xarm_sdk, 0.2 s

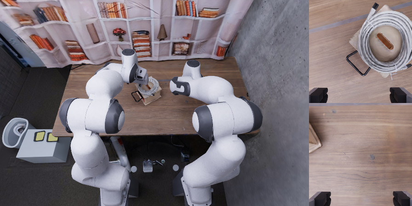R 516 -213 191, 0 0 -100, 1 -100 0, 77. L 573 129 227, 0 0 -100, -26 -97 0, 75. Camera -115 7 1162, 50 -1 -87, -3 -100 0
right.set_servo_cartesian([516.1, -213.2, 191.4, -179.9, 0.2, 0.3])
right.set_gripper_position(842)
left.set_servo_cartesian([573.2, 128.5, 227.4, -180.0, 0.0, -15.1])
left.set_gripper_position(822)

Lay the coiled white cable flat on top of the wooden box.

finish()
